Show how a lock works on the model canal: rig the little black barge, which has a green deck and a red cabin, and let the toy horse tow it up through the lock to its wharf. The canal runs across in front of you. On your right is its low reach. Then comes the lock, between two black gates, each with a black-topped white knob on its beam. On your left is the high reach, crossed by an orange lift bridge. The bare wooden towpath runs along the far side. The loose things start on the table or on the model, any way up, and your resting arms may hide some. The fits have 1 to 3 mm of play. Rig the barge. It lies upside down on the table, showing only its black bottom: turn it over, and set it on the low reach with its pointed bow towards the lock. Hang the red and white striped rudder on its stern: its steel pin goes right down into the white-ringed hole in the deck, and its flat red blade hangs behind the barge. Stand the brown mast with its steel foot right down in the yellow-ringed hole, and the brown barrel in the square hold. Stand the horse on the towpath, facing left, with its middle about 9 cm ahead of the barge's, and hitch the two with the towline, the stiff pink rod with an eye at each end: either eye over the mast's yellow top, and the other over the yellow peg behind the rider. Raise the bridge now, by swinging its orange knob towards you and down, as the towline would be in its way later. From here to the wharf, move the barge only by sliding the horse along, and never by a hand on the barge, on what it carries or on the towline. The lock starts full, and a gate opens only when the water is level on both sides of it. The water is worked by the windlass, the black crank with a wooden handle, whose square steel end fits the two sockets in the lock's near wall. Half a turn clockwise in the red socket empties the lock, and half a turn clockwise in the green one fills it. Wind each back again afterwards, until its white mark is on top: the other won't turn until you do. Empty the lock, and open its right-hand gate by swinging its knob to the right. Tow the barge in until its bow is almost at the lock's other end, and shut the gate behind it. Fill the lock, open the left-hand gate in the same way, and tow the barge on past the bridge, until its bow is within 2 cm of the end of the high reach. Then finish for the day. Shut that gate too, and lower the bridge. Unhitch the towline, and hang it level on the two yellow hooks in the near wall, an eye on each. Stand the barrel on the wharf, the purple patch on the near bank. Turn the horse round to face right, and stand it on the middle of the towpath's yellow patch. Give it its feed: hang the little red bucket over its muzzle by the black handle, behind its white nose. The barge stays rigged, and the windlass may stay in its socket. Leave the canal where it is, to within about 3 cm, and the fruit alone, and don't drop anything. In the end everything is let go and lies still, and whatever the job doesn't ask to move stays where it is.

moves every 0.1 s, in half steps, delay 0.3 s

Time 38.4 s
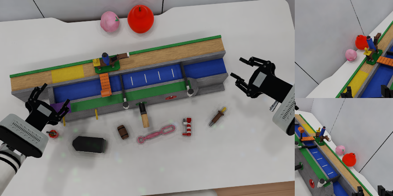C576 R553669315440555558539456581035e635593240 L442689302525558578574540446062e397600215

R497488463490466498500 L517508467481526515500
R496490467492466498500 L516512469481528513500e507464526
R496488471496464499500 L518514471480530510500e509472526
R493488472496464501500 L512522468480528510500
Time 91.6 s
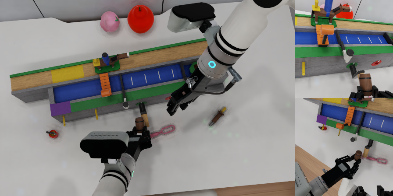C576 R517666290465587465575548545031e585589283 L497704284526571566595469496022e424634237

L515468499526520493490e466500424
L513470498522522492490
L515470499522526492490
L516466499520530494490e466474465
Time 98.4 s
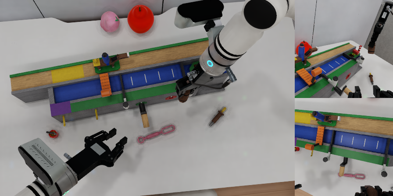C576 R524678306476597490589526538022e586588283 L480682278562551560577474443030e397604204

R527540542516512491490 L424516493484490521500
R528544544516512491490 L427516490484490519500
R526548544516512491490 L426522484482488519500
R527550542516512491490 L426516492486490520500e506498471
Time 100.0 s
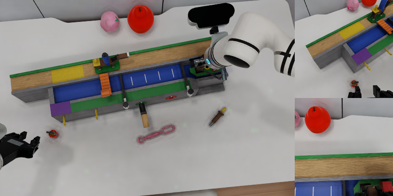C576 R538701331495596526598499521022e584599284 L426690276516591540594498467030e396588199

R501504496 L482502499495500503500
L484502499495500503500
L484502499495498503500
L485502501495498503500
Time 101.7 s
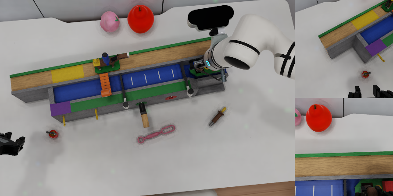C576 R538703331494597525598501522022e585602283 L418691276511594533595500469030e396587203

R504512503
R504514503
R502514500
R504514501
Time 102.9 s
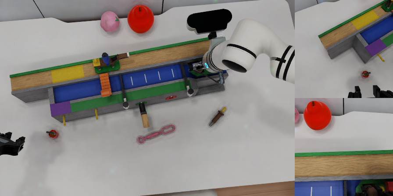C576 R538706331494596526598501521022e584604283 L418691276511594533595500469030e396587203

R500500500500500500507
hold
hold
hold
R500484498
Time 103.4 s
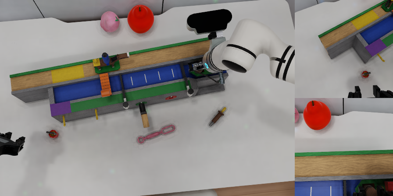C576 R538706331494596526598500521031e584604283 L418691276511594533595500469030e396587203

R501466494
R505460495
R505464495500504502500
R511476488495512503500
R515486485493516505500
R521500478489522506500
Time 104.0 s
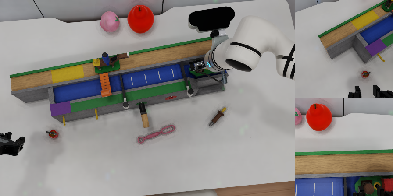C576 R538700329494597525598501520031e586600283 L418691276511594533595500469030e396587203

R528510471486528508500
R530514469484532507500
R530514469485532505500
R528514471485534505500
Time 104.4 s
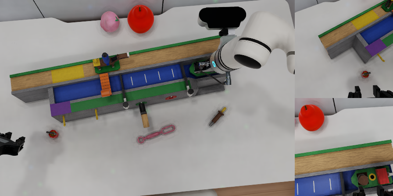C576 R541700324493598519600507505031e590599282 L418691276511594533595500469030e396587203

R530516469485534505500
R530518469485534503500
R530518469485532503500
R528522469483532503500e521526488
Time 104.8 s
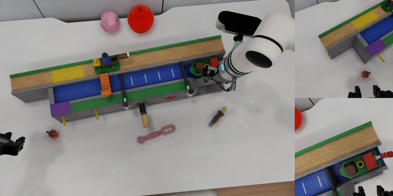C576 R547703317492599509597510480031e594601281 L418691276511594533595500469030e396587203

R532526470484534501500e519530487
R528532469484532501500
R524532472485528501500
R518526479490522500500
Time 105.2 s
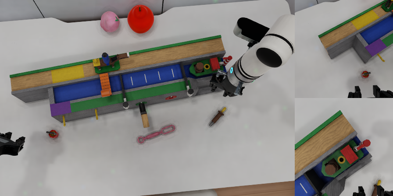C576 R552707310491600500590508456031e598604279 L418691276511594533595500469030e396587203

R513522484492516498500
R512520488494514499500
R512518488494512499500
R510516490496510499500
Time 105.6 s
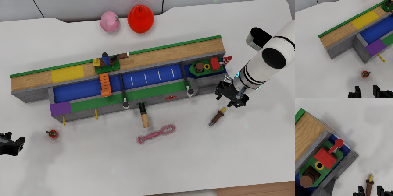C576 R556712306491599494582504443031e599608278 L418691276511594533595500469030e396587203

R508514491496508499500
R510512492496508499500
R509512494496508499500
R509512494496506499500
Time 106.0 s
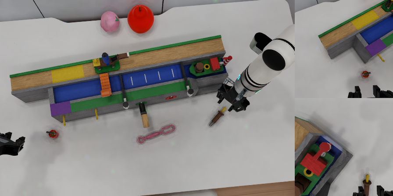C576 R557715304490599491577502437031e599610277 L418691276511594533595500469030e396587203

R507508495
R505504497
hold
hold
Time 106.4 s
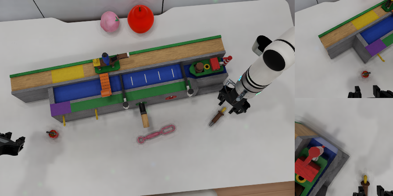C576 R558717303490599489575500434031e599612277 L418691276511594533595500469030e396587203

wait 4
R498520498
R497534495500502502500
R495532493
R496526497
R496524499
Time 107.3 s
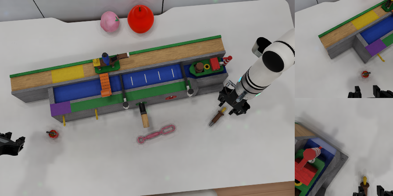C576 R558720302490599489575500433031e599613277 L418691276511594533595500469030e396587203

R498522500
R498518500
R498512500
R498510500
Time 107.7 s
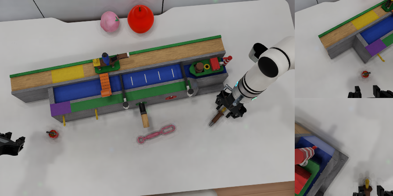C576 R558725301489599489574500433031e597617276 L418691276511594533595500469030e396587203

R500512500
R500516500
R500512500
R498506500502500500470
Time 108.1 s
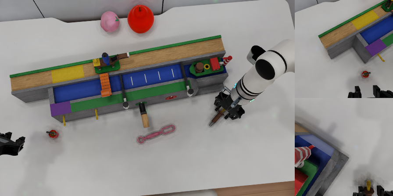C576 R557728301489599489574500433031e596618276 L418691276511594533595500469030e396587203

R500502502502500498470
R500500502500500500481
R500500502500500500481
R500500502500500500481
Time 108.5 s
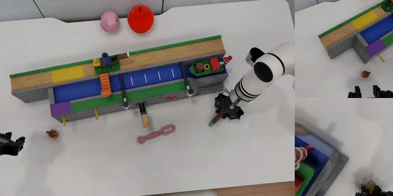C576 R557730301490599489574500432020e595620275 L418691276511594533595500469030e396587203

hold
hold
hold
hold
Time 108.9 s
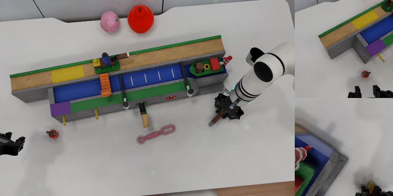C576 R557730301489599489574500433020e596620275 L418691276511594533595500469030e396587203

R500484502
R500470502
R497458507507494503490
R494454511511492506490
R495452513517486507490
R495450517520482510490
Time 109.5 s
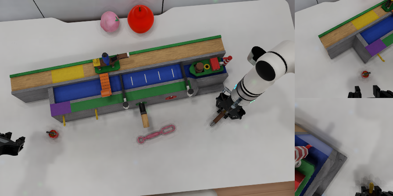C576 R557725301489599490575501434020e599616275 L418691276511594533595500469030e396587203

R490450518524480513490
R494450521528478512490
R492452519528478512490
R490454520528478512490
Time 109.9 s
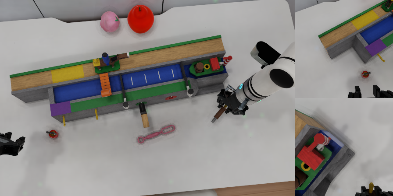C576 R556716304483599502582515444020e607610273 L418691276511594533595500469030e396587203

R490460520529478510490e541490469
R490462520529478508490e537496468
R488468518529478508490
R488470520529478506490
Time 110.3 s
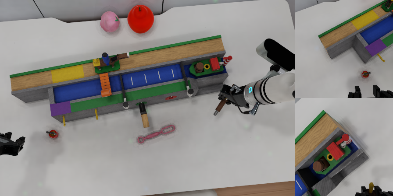C576 R554707308474595519588531463020e616605268 L418691276511594533595500469030e396587203

R490472518529480506490
R488474520531482506490
R488480518532482504490
R486482518530482502490
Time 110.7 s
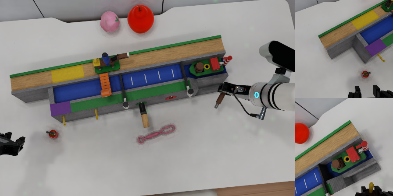C576 R552701313467588534590540486020e623606261 L418691276511594533595500469030e396587203

R484484517530482502490
R484484517532482502490
R487488516530484502490
R486490518531486500490
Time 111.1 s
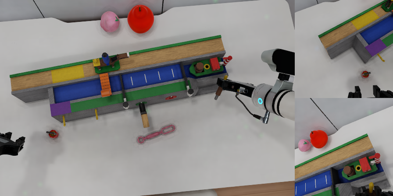C576 R551698317461579548591541505020e626610255 L418691276511594533595500469030e396587203

R488492522533488498490
R488494520533488498490
R488496520533490498490
R490498520533490498490
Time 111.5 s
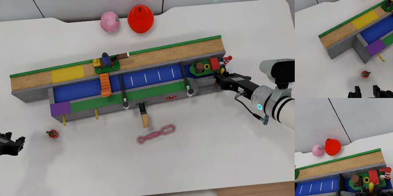C576 R548695322455564562589535528020e627621244 L418691276511594533595500469030e396587203

R488500520531492498490
R490500520531492496490
R492498511518496499490
R496502509516498499490
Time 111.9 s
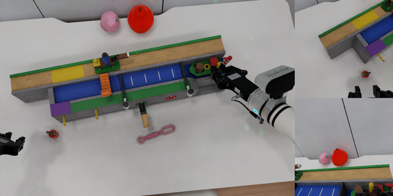C576 R546694327451549572587523544020e624633233 L418691276511594533595500469030e396587203

R495496515523496496490
R495502513521498498490
R495500515521498498490
R493500515521498498490
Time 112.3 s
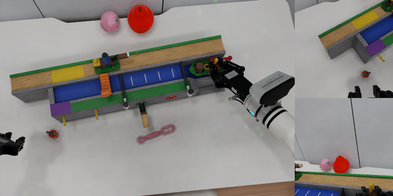C576 R545693330449538577586512550020e616642225 L418691276511594533595500469030e396587203

R493500513521498498490
R497500507513500498490
Re477512492
hold
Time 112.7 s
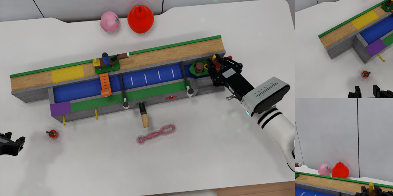C576 R544693332448529581585502553020e608649220 L418691276511594533595500469030e396587203

hold
hold
hold
hold
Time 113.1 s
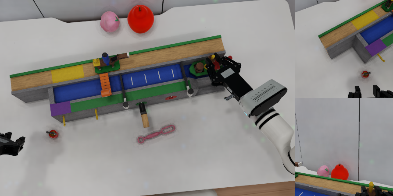C576 R543693333449526582585500553020e603652218 L418691276511594533595500469030e396587203

hold
hold
hold
R498504500502498498490
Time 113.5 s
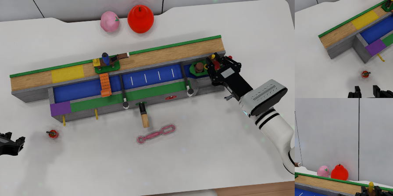C576 R544693333449526582585500553020e603652218 L418691276511594533595500469030e396587203

R498508500505498495490
R498510500505498495490
R498510500503498496490
R500508500
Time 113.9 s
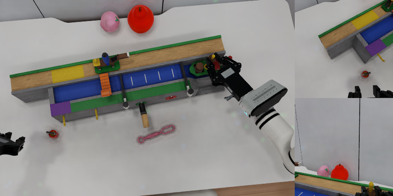C576 R544694333448526582584498554020e602652218 L418691276511594533595500469030e396587203

R498504502
R496504501
R498506502
R500506502
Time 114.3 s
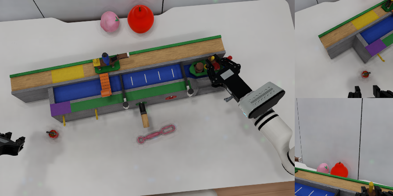C576 R544695333448525582584496554020e600653218 L418691276511594533595500469030e396587203

R500508502
R498510502
R498512502
R498512502
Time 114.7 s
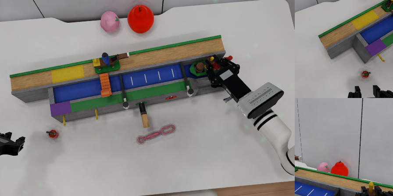C576 R544697333448525582584495554020e599653218 L418691276511594533595500469030e396587203

R498510502
R498504502
hold
hold
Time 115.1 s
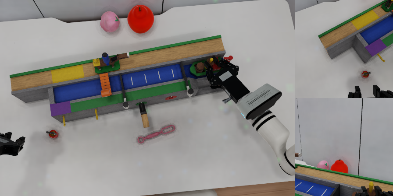C576 R544699333448525582584495555020e597654218 L418691276511594533595500469030e396587203

hold
R498502500500500500514
R500502500500500500509
R500502498500500500507
hold
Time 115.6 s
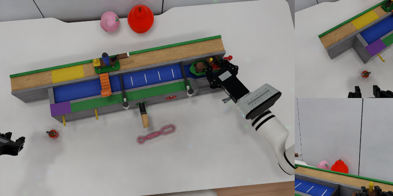C576 R543699333448525582584495555021e597654219 L418691276511594533595500469030e396587203

hold
hold
R506494489 L521494520498510508531
R514492478 L543488539497522516531
R515496476 L549484550501524515520
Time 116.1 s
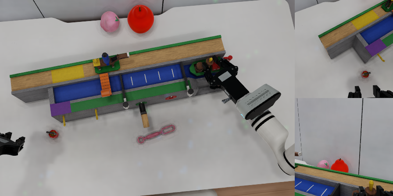C576 R543700333448525582584495555029e597654218 L418691276511594533595500469030e396587206

R515496474498500498500 L549484550499524514500
R518494471496500497500 L552484549497526518500
R519494473494500497500 L551480551501522515500
R522496470491500494500 L552482549499522514500
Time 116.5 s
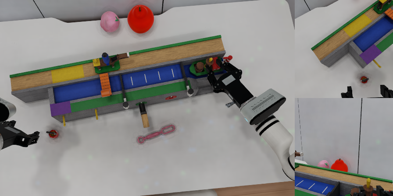C576 R546698329448525582584495554029e600653214 L425690282504596529590509456060e397589216

R524496462487498491500 L554484547497526516500
R525496466489498492500 L554480549500524512500
R529496465484500489500 L554482547497522514500
R533496457478502488500 L554482547495524515500
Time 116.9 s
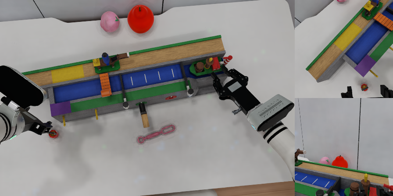C576 R550697322449532580584497555029e608647211 L434686292498596527580518442060e401592231

R528494463483498484500 L556482546496524511500
R529494465481498484500 L553486543495522513500
R532494463476500485500 L556486546493524515500
R528494469480498486500 L557486542496522511500
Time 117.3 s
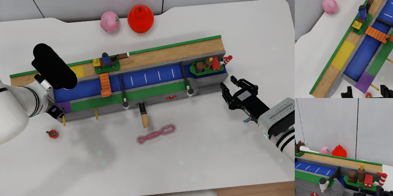C576 R556697315453546575584498554029e623635214 L444683301492597525568524430060e411593246

R530494471481498484500 L555490541494522511500
R532494470477500483500 L555494543491524515500
R527492477480500486500 L556492539494520511500
R528492481480498486500 L558496538494522511500
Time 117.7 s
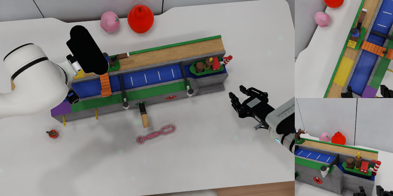C576 R561696308458562567584499554029e633618225 L452681309485596522553526420060e423593258

R533494478476500485500 L555500543491524515500
R531490486482500486500 L554502537492520511500
R529490487482500486500 L557506533492520511500
R532492484479500484500 L556510539489524514500
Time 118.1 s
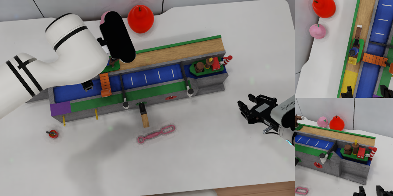C576 R567696302465576555585501553029e636602238 L461680318479596519537526411060e440593266

R526490493482500486500 L556508535492520511500
R534486494482500486500 L538506513495510503500
R542486492480500486500 L518504499
R534484505490502490500 L504502499
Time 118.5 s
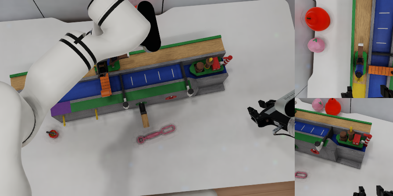C576 R573695298473586543585501552029e632587248 L470681326473595517522523405060e458594270

R527486509497502493500e494474497
R528492501497500495500e502484488
R530494504496502497500
R526494505
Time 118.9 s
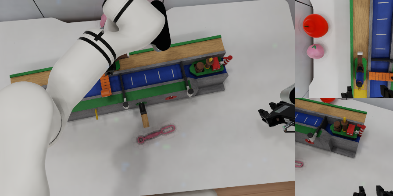C576 R578693296479592533585500553029e627575253 L472681326473595516521522405060e464595270

R519494506498502498500
R518494503
R516494503498500498500e509502485
R518496501e514506482
